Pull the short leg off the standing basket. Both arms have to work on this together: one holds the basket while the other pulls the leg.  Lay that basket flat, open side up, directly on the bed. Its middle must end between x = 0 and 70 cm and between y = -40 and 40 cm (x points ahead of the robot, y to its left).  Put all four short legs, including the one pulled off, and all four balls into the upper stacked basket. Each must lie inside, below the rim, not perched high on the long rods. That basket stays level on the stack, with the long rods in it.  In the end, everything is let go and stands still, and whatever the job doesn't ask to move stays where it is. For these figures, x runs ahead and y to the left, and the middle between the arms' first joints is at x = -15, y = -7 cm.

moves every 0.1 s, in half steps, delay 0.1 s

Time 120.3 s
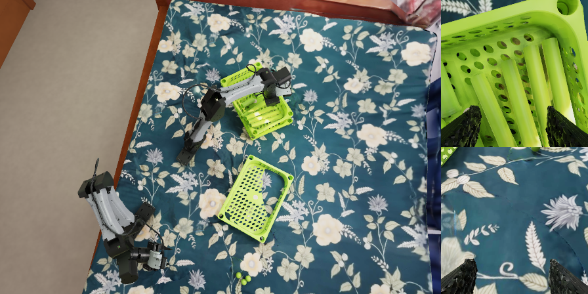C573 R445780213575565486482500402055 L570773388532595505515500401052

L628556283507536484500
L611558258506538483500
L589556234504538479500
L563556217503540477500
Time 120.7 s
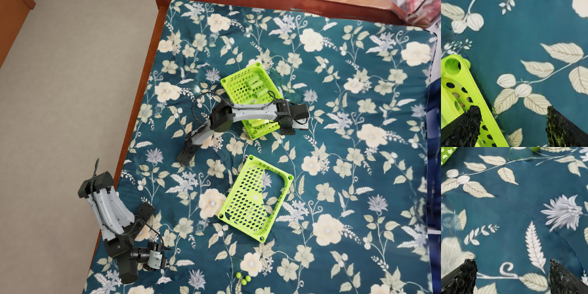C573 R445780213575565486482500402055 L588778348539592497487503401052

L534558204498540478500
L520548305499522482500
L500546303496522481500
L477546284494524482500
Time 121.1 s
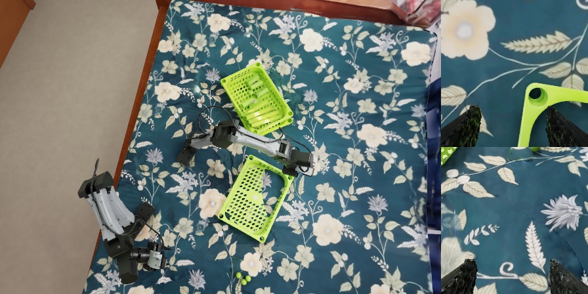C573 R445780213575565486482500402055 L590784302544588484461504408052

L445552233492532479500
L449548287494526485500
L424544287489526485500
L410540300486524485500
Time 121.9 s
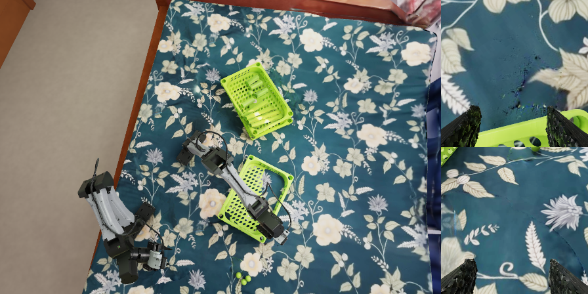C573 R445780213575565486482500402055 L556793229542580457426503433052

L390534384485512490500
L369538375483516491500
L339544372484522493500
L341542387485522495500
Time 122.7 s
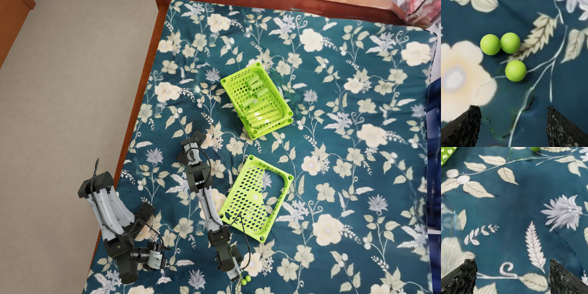C573 R445780213575565486482500402055 L512797196530573439411499455052

L503526494496492498500
L507526496496492498500
L505526497496492498500
L505526497496492498500
L505526497496492498500
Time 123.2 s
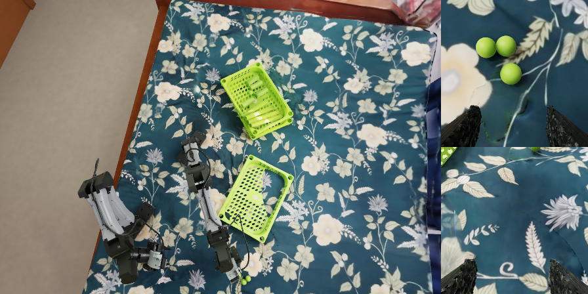C573 R445780213575565486482500402055 L512797195531572438411499455052

L504526500498494497500
L504528500498494497500
L504528500499494498500
L503526498499494498500
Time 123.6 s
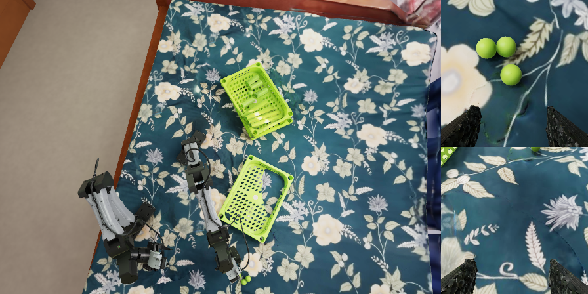C573 R445780213575565486482500402055 L512797195531572438411499454052

L503524498498494497500
L503526498498494497500
L503526498498494497500
L503526498498494497500
L503526498499494498500
L503526498499494498500
L502524499
L502518499
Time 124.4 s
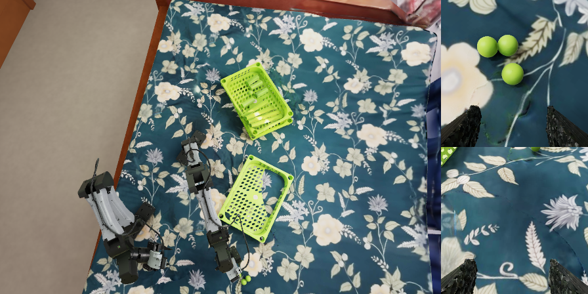C573 R445780213575565486482500402055 L513799196531572439411499454052

L501514497
L501514497
L501514497
L501514497
L501514497
L501514497
L501514497
L501514497
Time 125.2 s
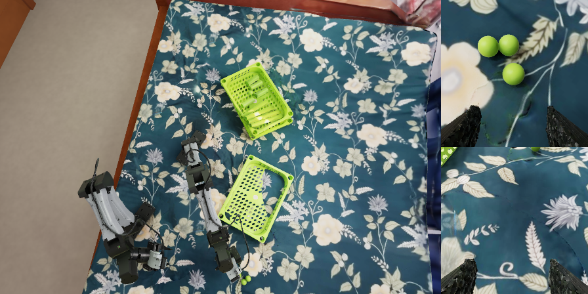C573 R445780213575565486482500402055 L513799195532572438412499453052

L499512498
L497506499
hold
L496498498
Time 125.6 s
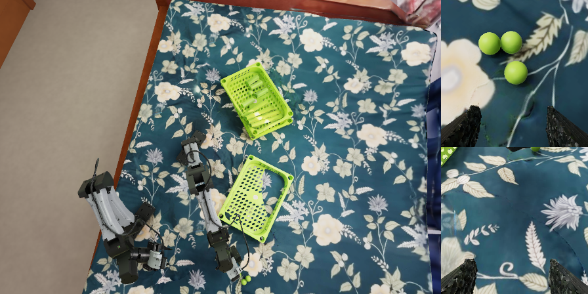C573 R445780213575565486482500402055 L513801196533572439412499452052

L496498498
L496498498
L504510486
L510524473
L515534463
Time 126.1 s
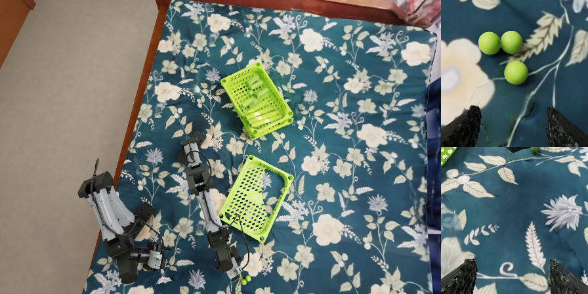C573 R445780213575565486482500402055 L513802195533572439412499452052

L521526457
L518502464494500497500
L518488468494500497500
L519484470494500497500
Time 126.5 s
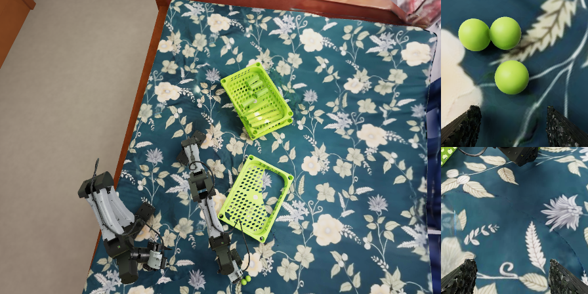C573 R445780213575565486482500402055 L515811191533574441412500452052

L520488472494500497500
L518494480
L517496485
L516498484
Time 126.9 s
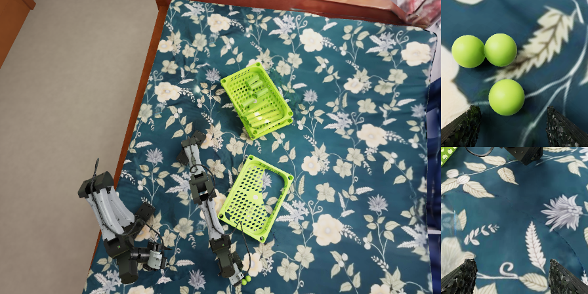C573 R445780213575565486482500402055 L516812188533572439412499452052

L515502486
L515504486
L512506493
L510506497
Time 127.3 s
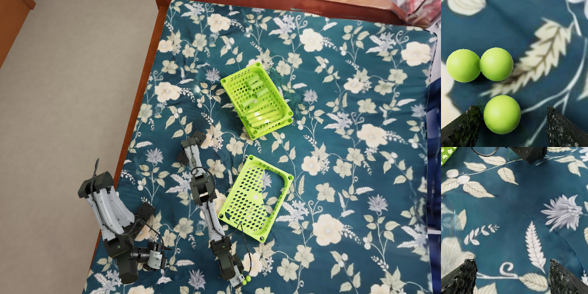C573 R445780213575565486482500402055 L517812185534570437413499452052

L509506504
L508506505
L508506505505502501500
L508506505505502501500
L508506505505502501500
L508506505505502501500
L508506505505502501500
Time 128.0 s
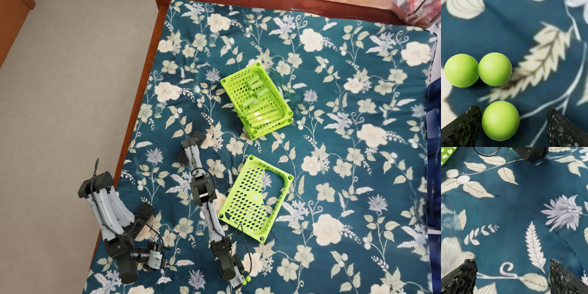C573 R445780213575565486482500402055 L517812184534569437413499452052

L506506506505502501500
L504506507
L504506507
L501506506
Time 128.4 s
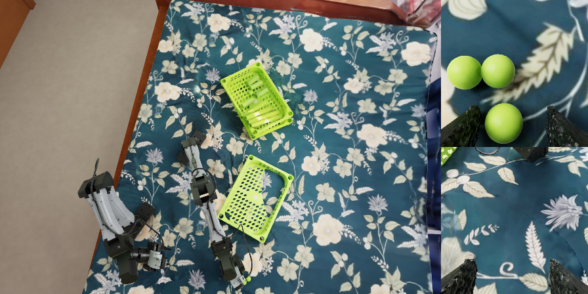C573 R445780213575565486482500402055 L518812184534570437413499451052

L499506503
L499506503
L499506503
L499506503
L499506503
L499506503
L499506503
L499506503
L499504503
L499506503
L499506503
L499506503
L499506503
L499506503503500501495
L499506503503500501495
L499504503503500501492
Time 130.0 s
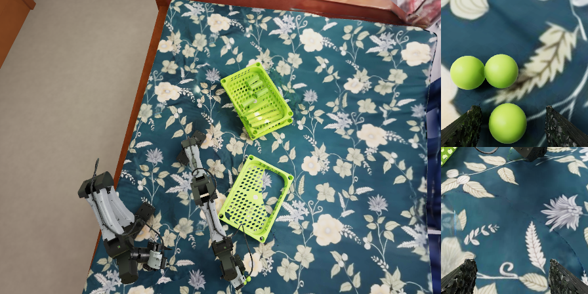C573 R445780213575565486482500402055 L518812185534571438412499452049

L499504503501500502492
L499504503500500500492
L499504503500500500492
L499504503500500500492
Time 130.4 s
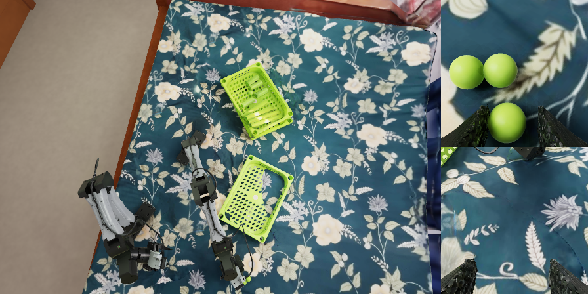C573 R445780213575565486482500402055 L518812185533571438412499452037

L499504503500498500492
L499504503500498500492
L499504503500498500492
L499504503500500500492
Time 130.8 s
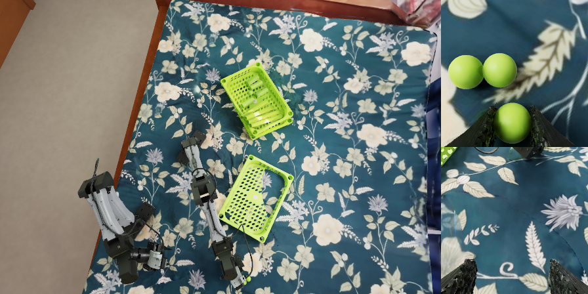C573 R445780213575565486482500402055 L518812185533571438412499453026

L499504503500500500492
L499504503500500500495
L499504503500498500495
L492492514500498500506
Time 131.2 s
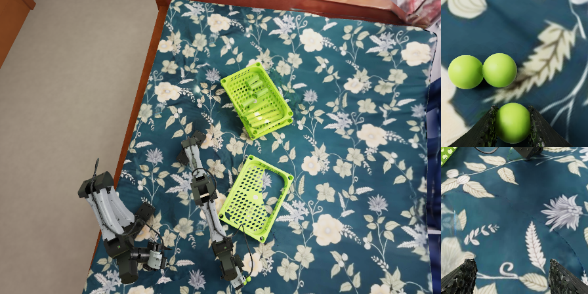C573 R445780213575565486482500402055 L518812185533571438412499453024

L487478526
L484466551501496502500
L482450568504492502500
L488440582505488504500
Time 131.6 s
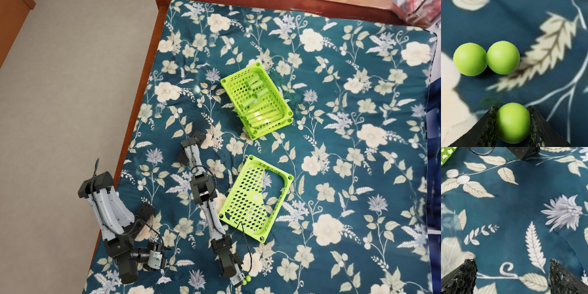C573 R445780213575565486482500402055 L516812189533572439412499452024

L496430579501484502500
L505420580498480501500
L512410576493478500500
L517400576489476497500
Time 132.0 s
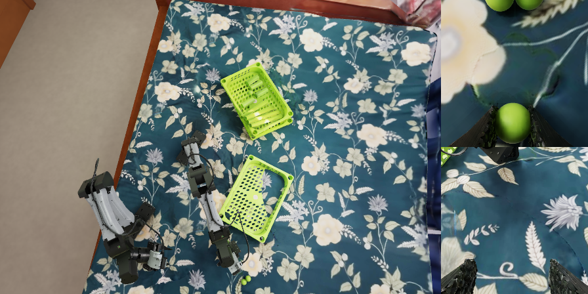C573 R445780213575565486482500402055 L514811203532578446414500449024

L519396575488474495500
L518396570488474495500
L519402572488474495500
L518410578489474497500
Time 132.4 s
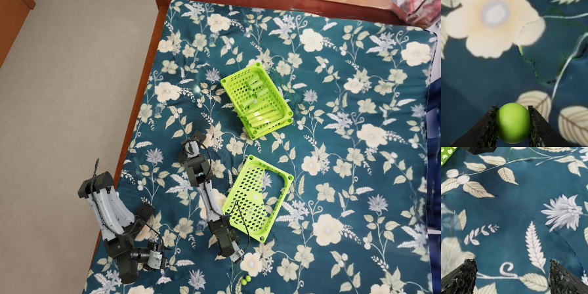C573 R445780213575565486482500402055 L515805216535580451419500442024

L518418582492474498500
L516418583492474498500
L516420583491474496500
L515424584491474496500
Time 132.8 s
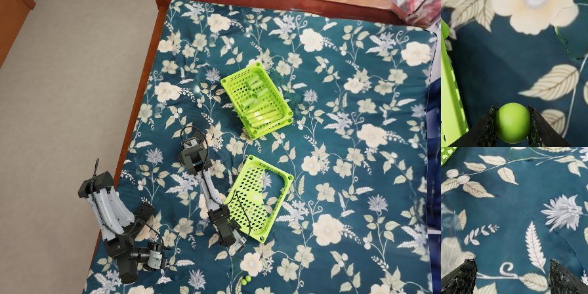C573 R445780213575565486482500402055 L517799229538581456425500434024

L514428587492474498500
L515430589492474498500
L514434587494476497500
L513436590494476497500
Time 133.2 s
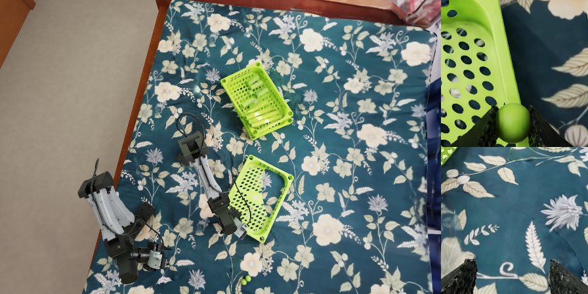C573 R445780213575565486482500402055 L518794242541583461431499427024

L512440591494476497500
L512444591494476497500
L511446593495476499500
L511448593496476498500
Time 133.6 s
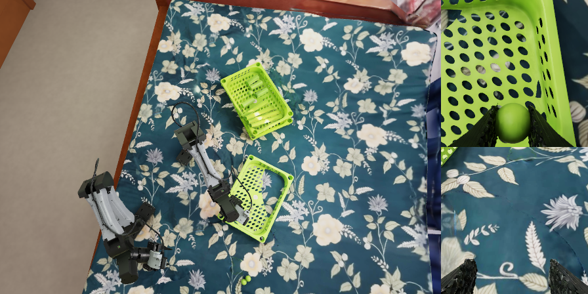C573 R445780213575565486482500402055 L520790255542584465438499421024

L508452593496476498500
L505454592496478498500
L504456593496478498500
L504456593496478500500
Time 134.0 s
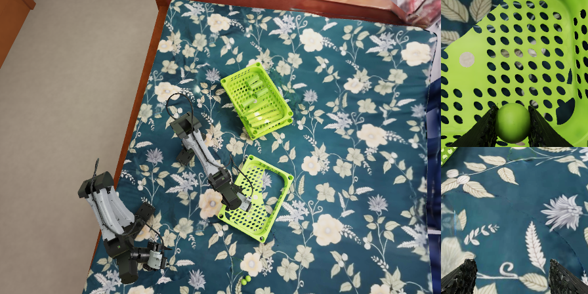C573 R445780213575565486482500402055 L522786269544585471446499416024

L504458593496480500500
L501462592496480500500
L497466590497482502500
L493468587497484502500
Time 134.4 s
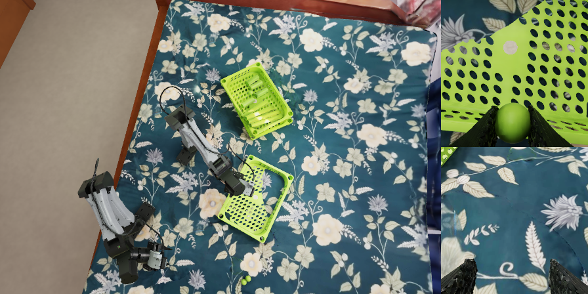C573 R445780213575565486482500402055 L525782284547586478457500410024

L493468587497486502500
L492468588497488502500
L492470586497488502500
L491472584498490504500
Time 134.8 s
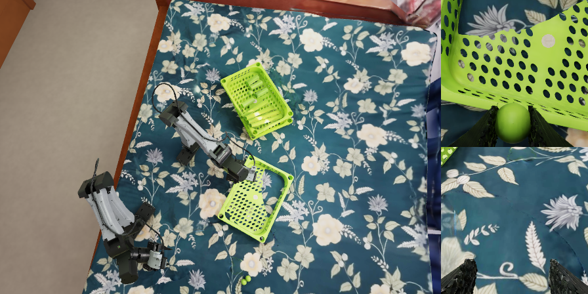C573 R445780213575565486482500402055 L527778298547587483468499405024

L488474582498490504500
L488474582498492504500
L488472579497492502500
L490470578496492500500
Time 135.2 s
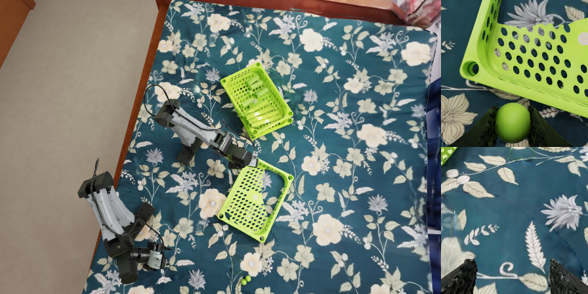C573 R445780213575565486482500402055 L528776313545589489478499403024

L491468575496492500500
L494464573495492499500
L498460571496494498500
L501452569494494494500
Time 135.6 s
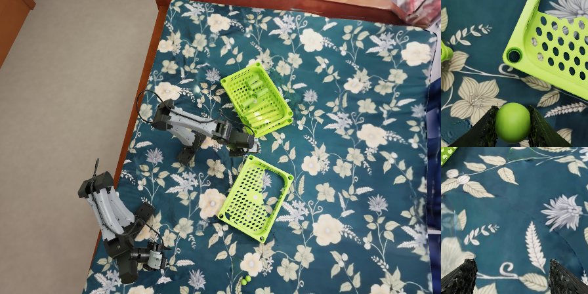C573 R445780213575565486482500402055 L528776328540591494488498401024

L506446569495496491500
L507448568496496493500
L509452567496496493500
L510458564497496495500
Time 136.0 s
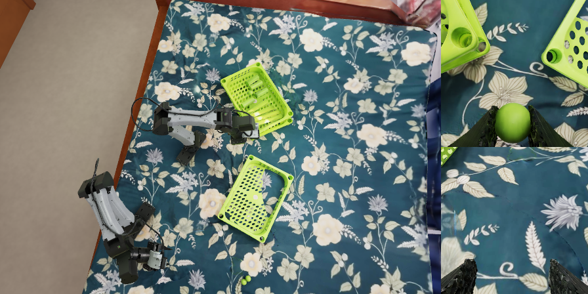C573 R445780213575565486482500402055 L529773343539592497497497400024

L509462567498496497500
L511462566498496497500
L512460567497496495500
L512464567497494495500
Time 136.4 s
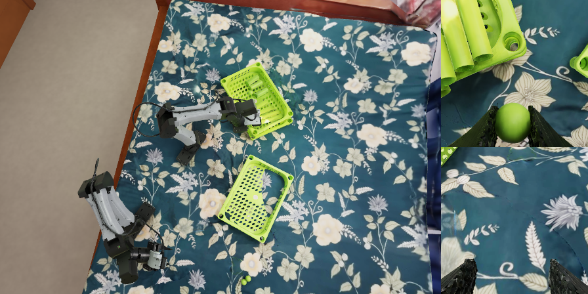C573 R445780213575565486482500402055 L530770356536593499506497400024

L512466567499494494500
L513470569500494496500
L513472569500492496500
L512478572500490496500
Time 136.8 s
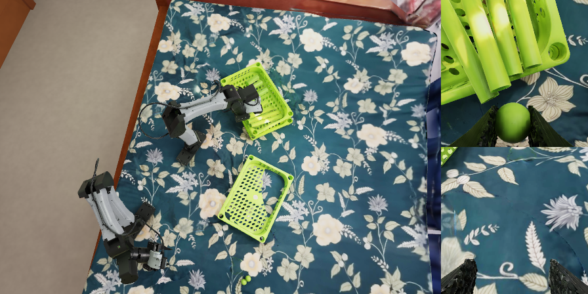C573 R445780213575565486482500402055 L532769370533594501514496401024

L509482571500490496500
L508488569500490496500
L508492569502488496500
L507498568502488496500
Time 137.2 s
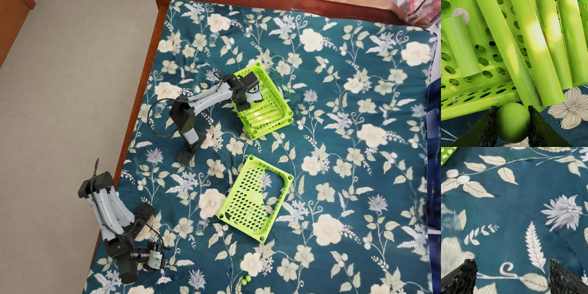C573 R445780213575565486482500402055 L532772384530595503523496403024

L509502571504486495500
L510504576506486494500
L513506581508484493500
L514510582510484494500
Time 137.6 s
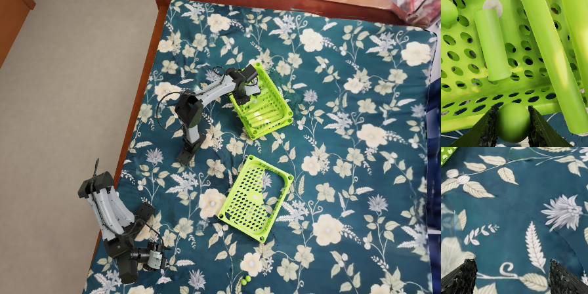C573 R445780213575565486482500402055 L530777395525597502532494406024

L514512582510484494500
L513518581511484496500
L513522581513484495500
L513520566513488495500
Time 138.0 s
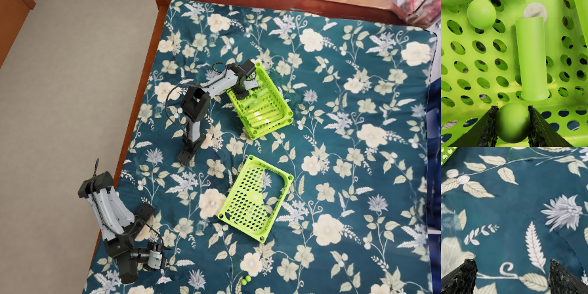C573 R445780213575565486482500402055 L530785405522598502541493409024

L515518556515490494500
L517512541514492492500
L516512530514494492500
L512516521510496494500
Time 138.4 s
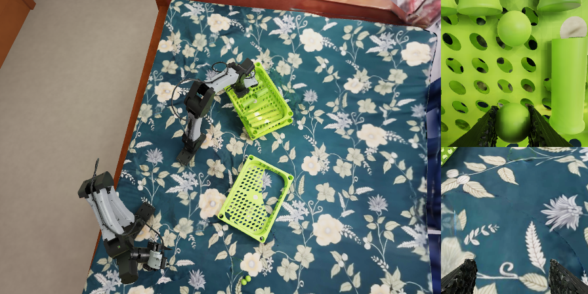C573 R445780213575565486482500402055 L531791412522597505544494410024

L505524513510496497500
L504516511508496498517
L503504510508496498517
L504494511509496495511
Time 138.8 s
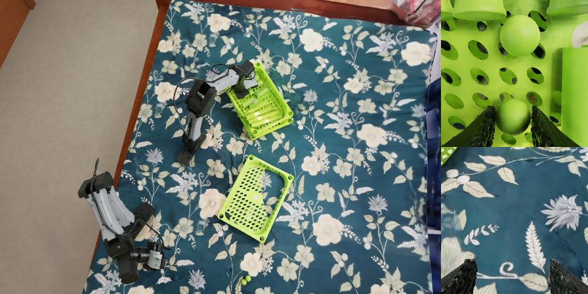C573 R445780213575565486482500402055 L531795412522597506544495410035

L503490510507496496500
L501492506507496496500
L500492504506496499500
L500468504506496499500
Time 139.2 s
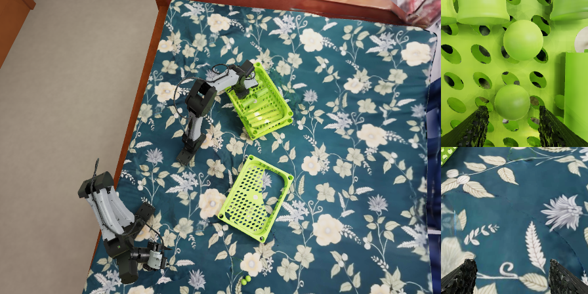C573 R445780213575565486482500402055 L532795413523597506544495410040

L499446503506496499500
L499412503505496497500
L500384504507496496500
L497370502507496496500
L489368493506496499500
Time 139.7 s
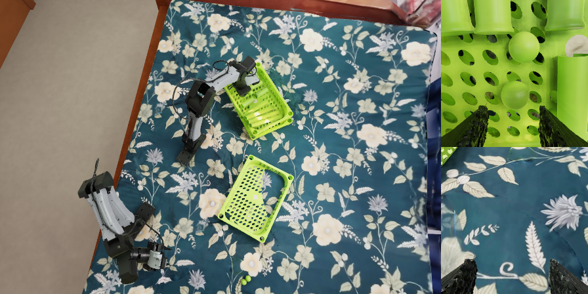C573 R445780213575565486482500402055 L533788415523597507544496410040

L483384487504496500511
L481398483504496500511
L481426483504496500506
L484442484
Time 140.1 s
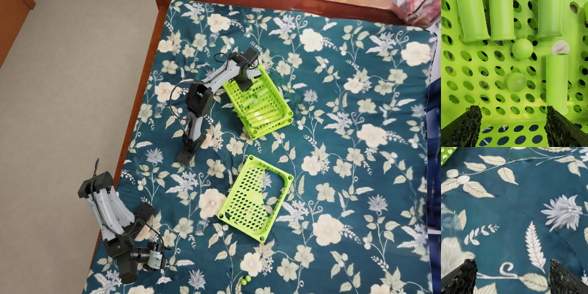C573 R445780213575565486482500402055 L533776415523597507544496410051

L488452488505498497500
L493452492507498496500
L495452496510498494500
L496454498510496494500
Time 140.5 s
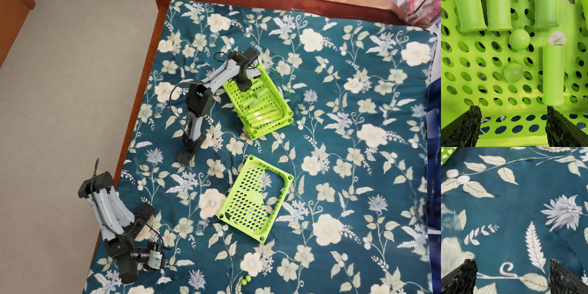C573 R445780213575565486482500402055 L532775414521598505545495411051

L496456498510496494500
L496456498510496494500
L496454498509498492500
L496454498509498492500
L496456498510498494500
L496456498510496494500
L496456498510496494500
L496456498510496494500
L496456498510498494500
L496456498510498494500
L496454498510498494500
L496456498510496494500
L496454498510496494500
L496456498509496492500
L496454498509498492500
L496454498510498494500
L496454498510498494500
L496456498510496494500
L497454499510496494500
L502456496509498492500
L522458490511504491500
L550462478511512487500
L583468463511520484500
L623474441512532477500
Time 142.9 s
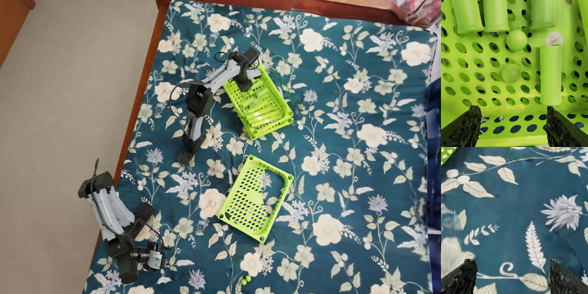C573 R445780213575565486482500402055 L533774412522598505542495410051

L656484422512540472500
L680494399507548468500
L695498369504554463500
L705494335501560458500
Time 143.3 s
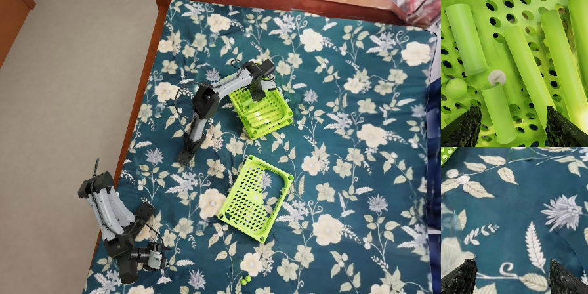C573 R445780213575565486482500402055 L554778398528596501521495402051

L703492297498566453500
L648478353497546460500
L640478327495550459500
L636478290491556457500
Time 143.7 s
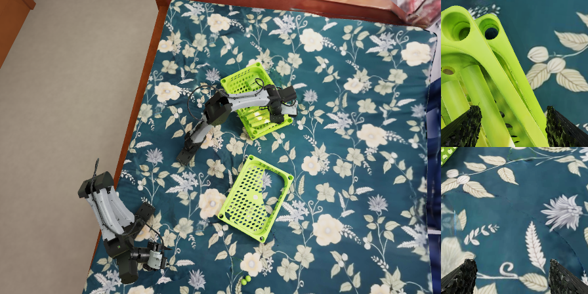C573 R445780213575565486482500402055 L578784369537592488489492401051

L639484223488570452500
L603480265488558460500
L579478244483560459500
L559472229477562458500
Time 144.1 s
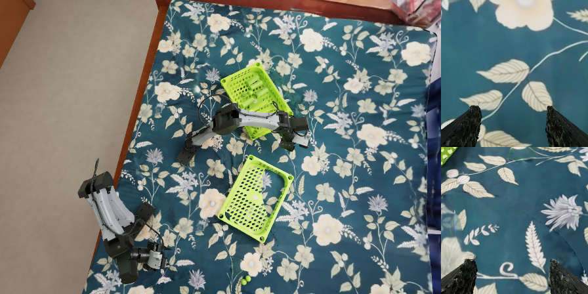C573 R445780213575565486482500402055 L591790332540587472457490410051

L551464294482546462500
L520472235476558463500
L487472201472566463500
L496462273475550466500
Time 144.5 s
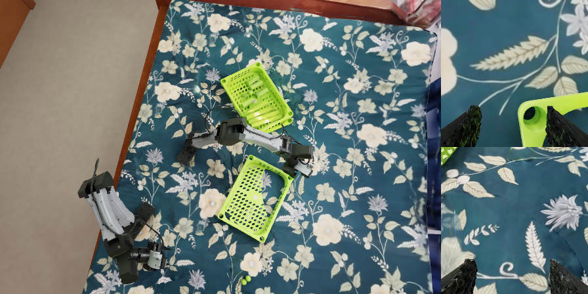C573 R445780213575565486482500402055 L594794297538581455434490426051

L461466240472558468500
L426466224467562468500
L449458291471548471500
L411464269468554473500
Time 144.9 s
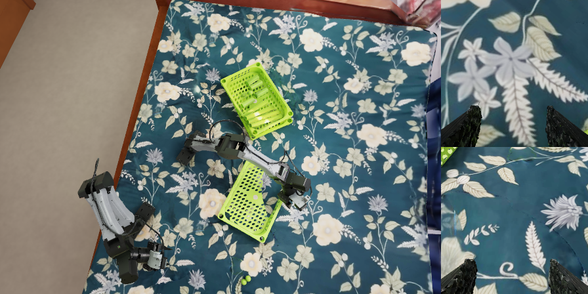C573 R445780213575565486482500402055 L584798260528574439415491449051

L382462263464558475500
L356462251461562474500
L387456311467548480500
L374454326467548483500
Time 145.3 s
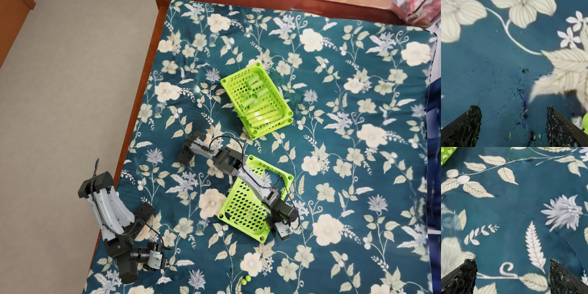C573 R445780213575565486482500402055 L564802227513567427403492475051

L369462348469546486500
L368466355468544484500
L363466365469544486500
L376456385470538488500
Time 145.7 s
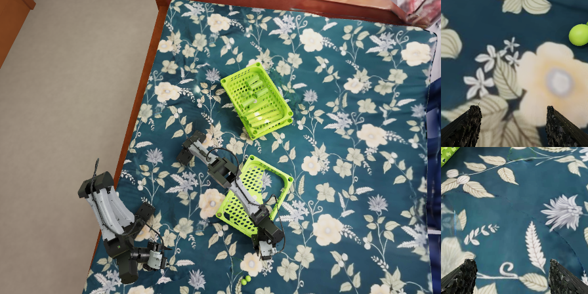C573 R445780213575565486482500402055 L544805207499561421400494497051

L417448419473528490500
L462452451477516493500
L487448466480510493500
L500446472480506493500
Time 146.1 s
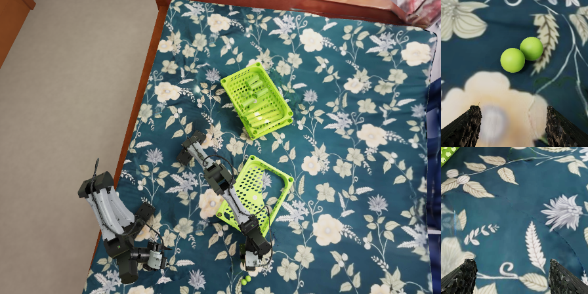C573 R445780213575565486482500402055 L530806198489557419401495510051

L501446474482506492500
L501448474482506492500
L499448475482506492500
L499448475483506494500
L499448475483506494500
L499450475483506494500
L499450475483506494500
L497452476483506494500
